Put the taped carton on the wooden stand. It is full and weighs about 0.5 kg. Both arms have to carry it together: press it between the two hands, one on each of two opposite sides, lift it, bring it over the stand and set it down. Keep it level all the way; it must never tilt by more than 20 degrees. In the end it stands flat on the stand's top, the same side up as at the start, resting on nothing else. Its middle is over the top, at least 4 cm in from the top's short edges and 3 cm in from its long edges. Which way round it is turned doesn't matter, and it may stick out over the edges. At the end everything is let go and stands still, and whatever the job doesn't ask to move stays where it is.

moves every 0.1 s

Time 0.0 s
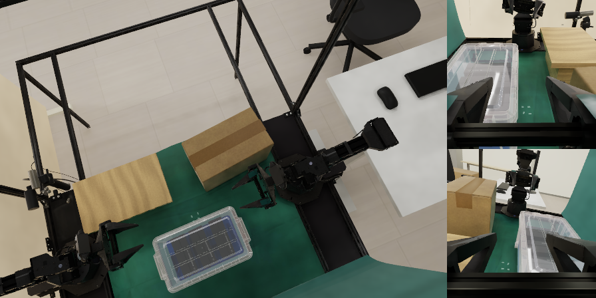C573 R435749254593509536463518591062 L514750284408507462462499593062

R503500505500499502476 L501500505503501499475
R506501510500498505476 L502500509505503497475
R512500519499496509486 L503499518509506494486
R516498527499494511500 L504496524513507493500
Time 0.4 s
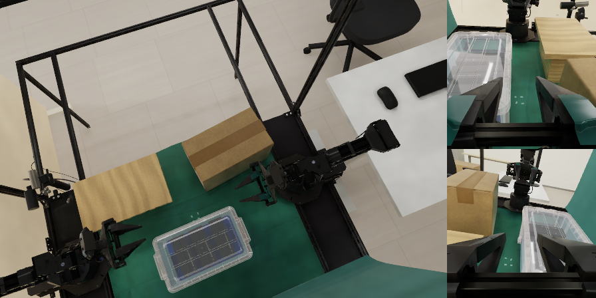C573 R438751257591517537460517590038 L516752288407516467466494594038

R519497534499493513500 L505492533517509490500
R521497537499493514500 L506492539519511488500
R521497539499494515500 L509491544518511484500
R521497539499495514500 L512490546517511482500
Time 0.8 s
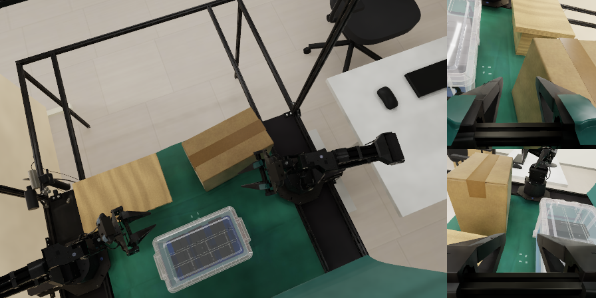C573 R445752268584534543451511587038 L518752303409538485474473593038

R521496540498496513500 L516488546514511480500
R521496540498497512500 L520487544514510478500
R521495540496497510500 L523487545512508475500
R521494539496497509500 L526488545510507473500
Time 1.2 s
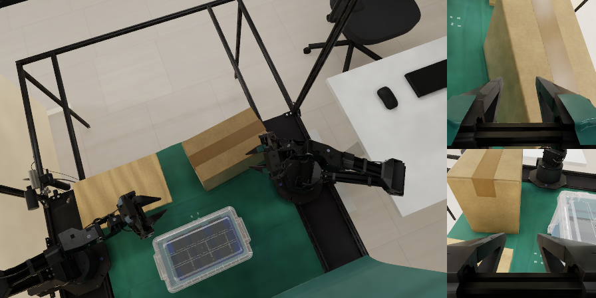C573 R453754281575550543448505585038 L526749319423564505475463589038

R521494539497499509500 L528488545504506473500
R520493539498500509500 L529488541501504474500
R519493539498501508500 L529489541495502476500
R519492540498501507500 L529491540492499478500
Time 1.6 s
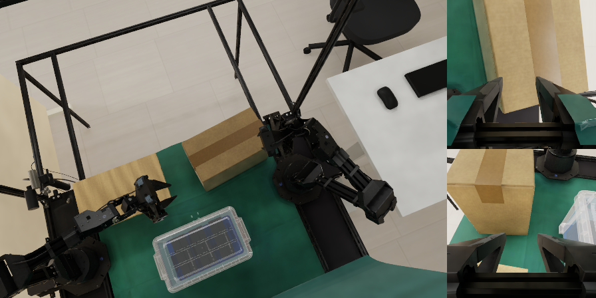C573 R461756293569561540449501586038 L537747335448585508466470589038

R519492540498502506500 L529497543486497483500
R519491540498502505500 L528502544483494488500
R517490536498502504500 L522510540482493495500
R514489532499502502500 L516515534483492500500
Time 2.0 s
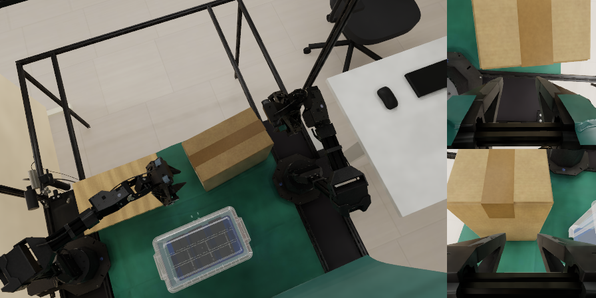C573 R467757303564568535452501588038 L546749349460591491458490590038

R510488525500502501500 L508516522487492504500
R507488521 L504515515490493505500
R503486514 L501508507495496504500
R500485509 L499502501497498502500
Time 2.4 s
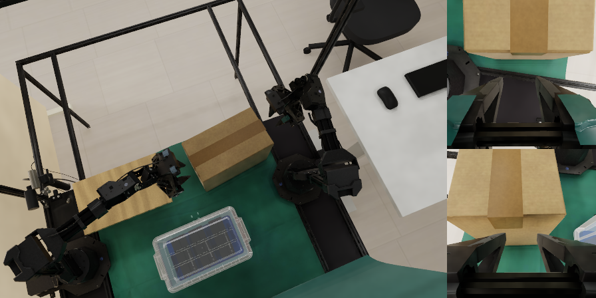C573 R471758309563571532454501589038 L549755356459588477450500587038

R498485506502500498500 L499498498
R498485505502500498500 L499498497
R498485505502500497500 L499497497
R498485505503499497500 L499497497
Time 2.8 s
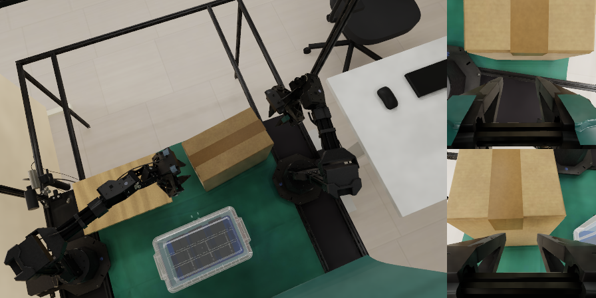C573 R471758310563571531455501589038 L549755356459588475450501587038

R497486504502499498500 L499497498
R498487502 L499498499
R499491500 L499498500
R499495500
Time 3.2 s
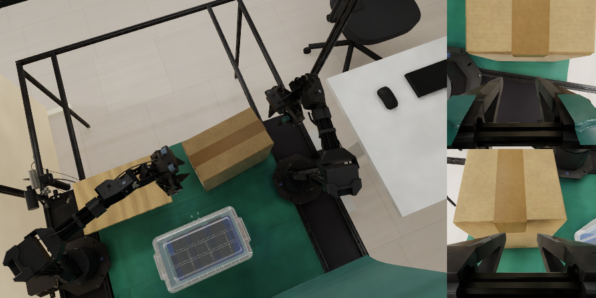C573 R471755311564570533454500589038 L548755355458587475450501586038

R499498500
hold
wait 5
R500509500 L499509500
R501518502 L498518501
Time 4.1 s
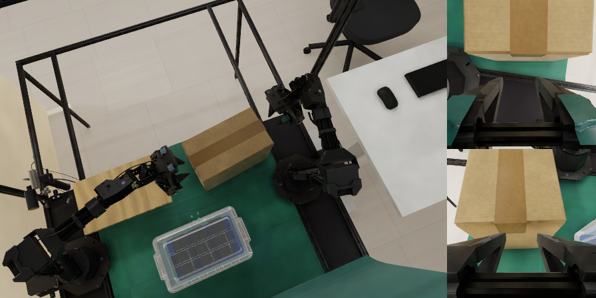C573 R471755311565569533454500589038 L548756356458587476450500587038

R500533504 L495536502
R499547505 L493550502
R502549507499499501500 L489545498
R505544508 L486534493499498500500
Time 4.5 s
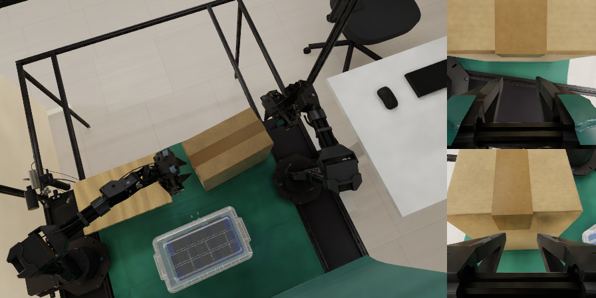C573 R472765313566567534454500589038 L545768357458588477450499587038

R509532507 L484520490
R511524507 L484512489
R512515506 L486507489
R514508506 L488505489
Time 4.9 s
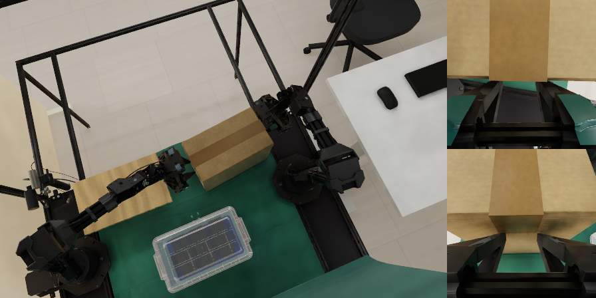C573 R474771316565568534453500588038 L540772355458588477449498586038

R515506506 L488504489
R517506506 L486504487
R515502504 L486499486497499500500
R515497501 L485494484496497501500
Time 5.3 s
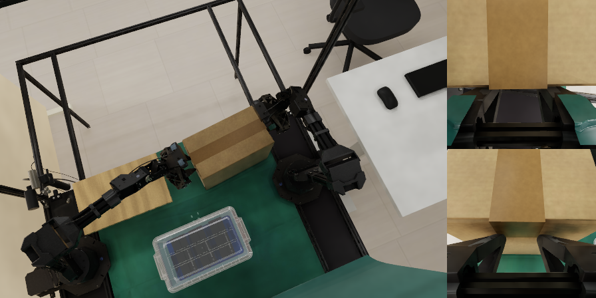C573 R475770319563570534452501588038 L540772356459589481453498588038

R514483497 L484480483496495502500
R515468495 L484465483496495503500
R515447496502503498500 L483446483497495504500
R514429496503503497500 L483435484497496504500
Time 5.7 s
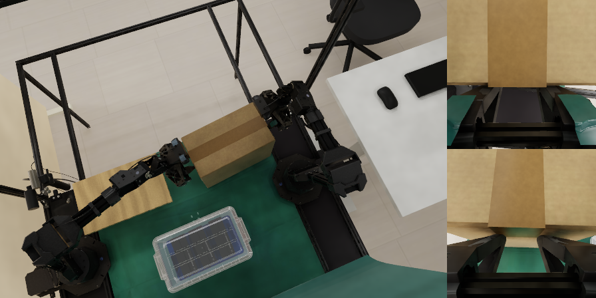C573 R475766320560573532452501588038 L541763355461590479454500589038

R508417494504504496500 L478429481497496506500
R503413490504504495500 L474427478496496507500
R492417485504504494500 L463429473495496510500
R484425479503504494500 L454432469494496512500
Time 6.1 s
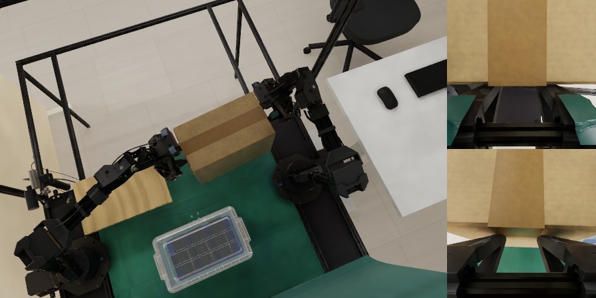C573 R469740319561573532454500589038 L536737353458588480457500590038

R472439474502504495500 L442442464493496514500
R464452470502505495500 L435450460492495515500
R458469467501505496500 L430465457491495517500
R456486466499505497500 L428475456491496518500
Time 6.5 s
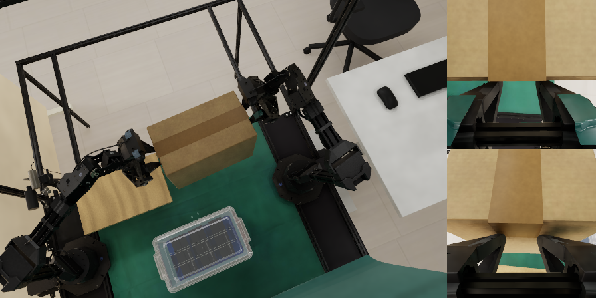C573 R451723312563570533455498589038 L518724345447581475458500591038

R460498468498505498500 L436485460492496516500
R465504471498505498500 L445489464493497515500
R475507476497505498500 L460499472494497512500
R483508481497504498500 L471509478495498509500
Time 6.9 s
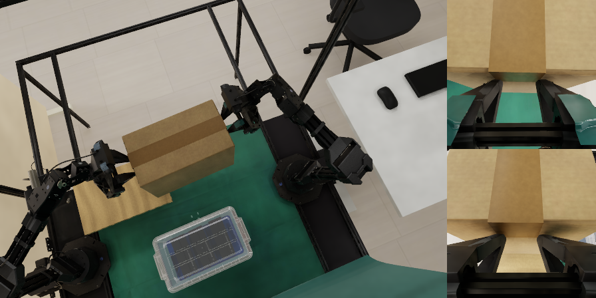C573 R435721304565569532457498590038 L502722336437572471457499590038

R496508488497503499500 L483509486496499505500
R503507493498503499500 L490504490497499503500
R508507496498503499500 L495500493498499502500
R508506497498503499500 L495499494
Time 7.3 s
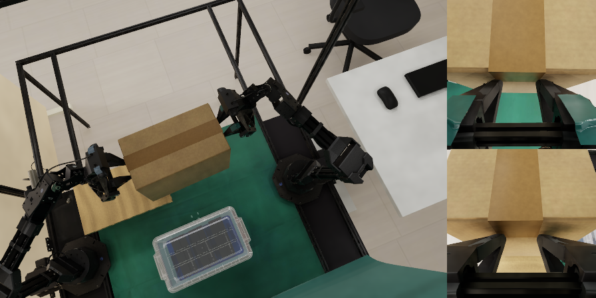C573 R433721302566569531458499591038 L500724335435570469457500590038

R508506499498502499500 L495499493
R508507498498502500500 L495499493
R508506498 L496499494
R508505498 L496498493
R508505498 L496498493
R508505498 L496498493
R508505498 L497498494
R508505498 L497498494
R509505498 L497498494
R502506496498503499500 L487496489
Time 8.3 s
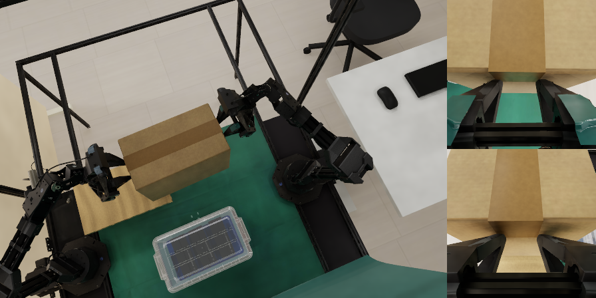C573 R432722302566569531458499591038 L500724335435570470457500590038

R494507493498503499500 L478494484
R480507488498504499500 L461491475499500502500
R473507484498505499500 L450487469499501502500
R466505481498505499500 L444488465499501503500
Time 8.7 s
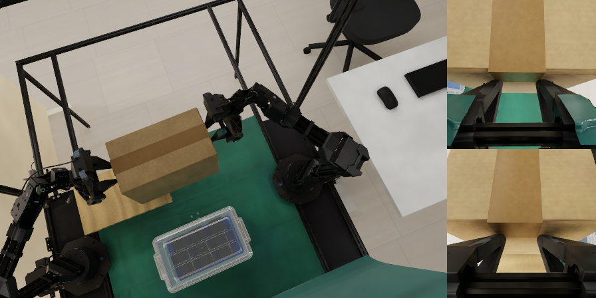C573 R421723299565570531459498591038 L488724330436571471459500591038

R466503478498506498500 L444489464499501504500
R466502476497507497500 L444489463499501504500
R466501477497507496500 L444489462499501504500
R467501477497507496500 L444489463499501504500
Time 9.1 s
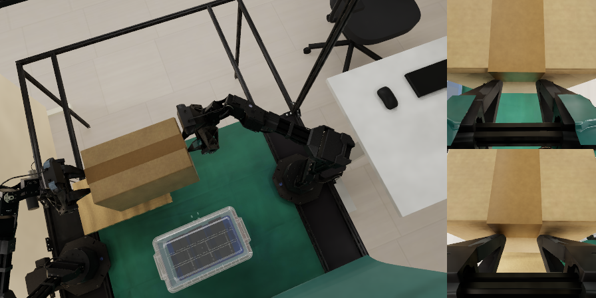C573 R402723292564571530461496592038 L471723321436572473462501593038

R467500478497508495500 L445489463499501504500
R467499478497508495500 L445488463499501504500
R467498479497508494500 L445488462499502505500
R472503480497508494500 L450493465499501505500
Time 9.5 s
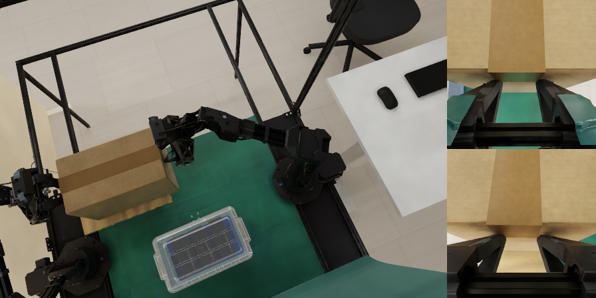C573 R385723285563573528463497593038 L454724313436572475465501594038

R477508483498508493500 L454498467499501506500
R490514488498508492500 L466506474500500506500
R500517493499507492500 L476511480500500506500
R508515496499507492500 L488511484499499505500
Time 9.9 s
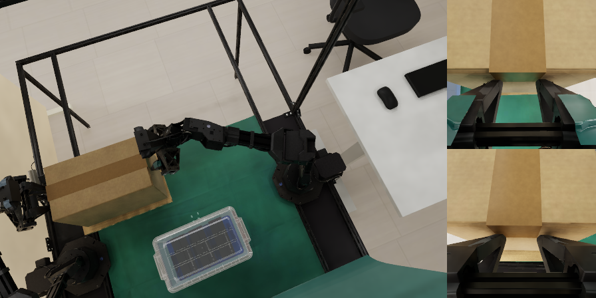C573 R375729281563573527463498593038 L444729309435572476466500594038

R511512497500507492500 L495512486499499505500
R511508498500507493500 L499509487499499505500
R510505498500507493500 L501503488499499505500
R508504498500506493500 L504499491499499504500
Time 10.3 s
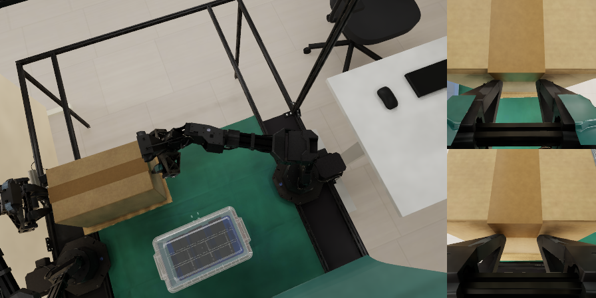C573 R375732280565572526465498594038 L444735307434570475465501594038

R505504498499506494500 L506499494500499503500
R499501497499505495500 L511497497
R493500496498504495500 L516495500
R487493495498503495524 L520486503501500501524
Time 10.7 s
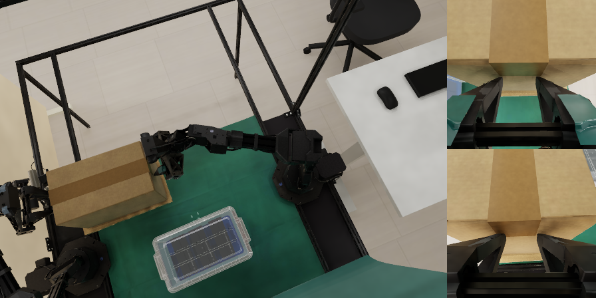C573 R374731278568570524469498595043 L447736306434570474465502594043

R483486496498501496524 L522475506501500502524
R484475497498501497514 L520462507501500503514
R487469499498501498500 L516456509
R491470500497501497500 L510453510502502503500
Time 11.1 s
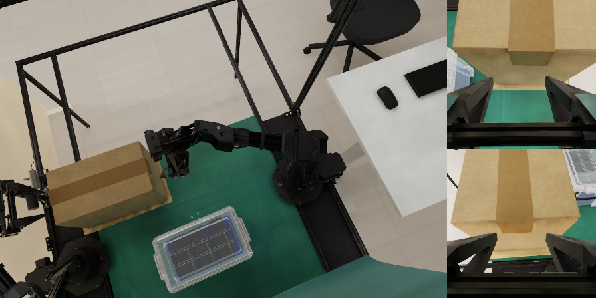C573 R370722277568569524470497595061 L452727306435570472463502593061

R494474501497500497500 L508456509502502503500
R495486502497500497500 L505470509502502503500
R496495503497500497500 L503485508501502502500
R495501504497500497500 L501493508501503501500
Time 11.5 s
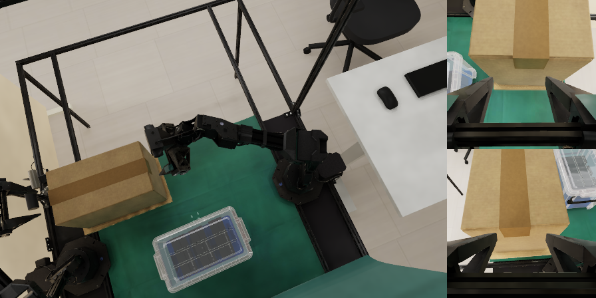C573 R370716276568569524470497595061 L453720306433569472462501593061

R496503503497500497500 L501494509501503501500
R495503503497500498500 L500494509501502501500
R495503503497500498500 L501493508501502502500
R497503503 L501496506
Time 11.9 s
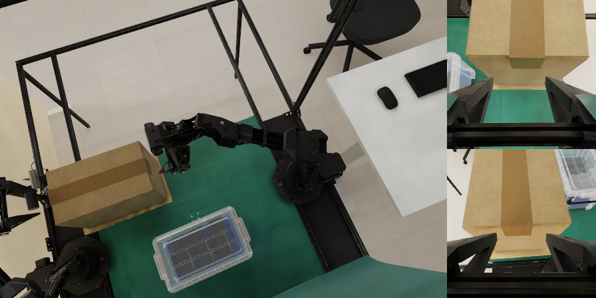C573 R369716277569569522470499595061 L453719307433569473464501593061

R498502501 L501496504
L501497502
L502497501
L502497500
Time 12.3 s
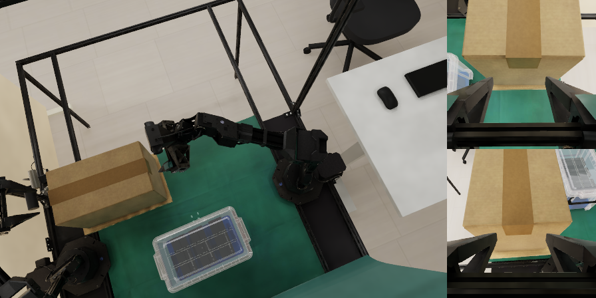C573 R369716277570568522470500595061 L453719308432569474464500593061

L502497500
hold
hold
hold
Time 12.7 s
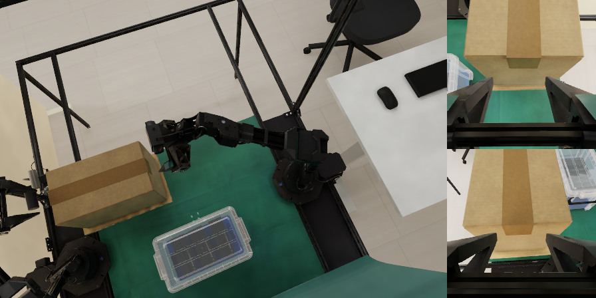C573 R369716277570568522470500595061 L453718308432568474464500593061

hold
hold
hold
hold
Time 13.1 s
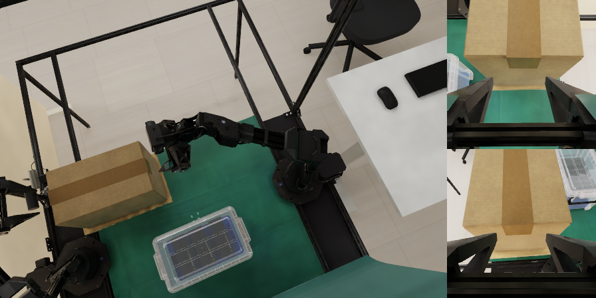C573 R369716277570568522470500595061 L453718308432569474464500593061

hold
hold
hold
hold
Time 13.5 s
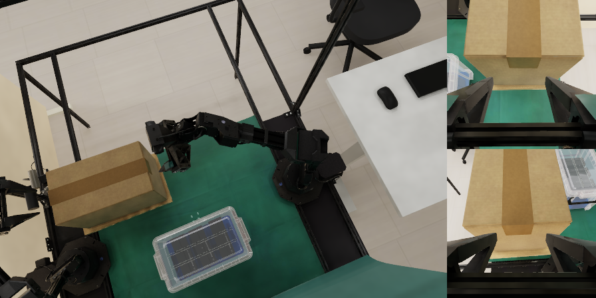C573 R369716277570568522470500595061 L453718308432569474464500593061

hold
hold
hold
hold
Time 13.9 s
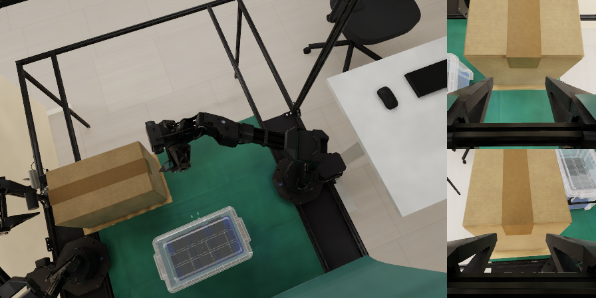C573 R369716277570568522470500595061 L453718308432569474464500593061

done
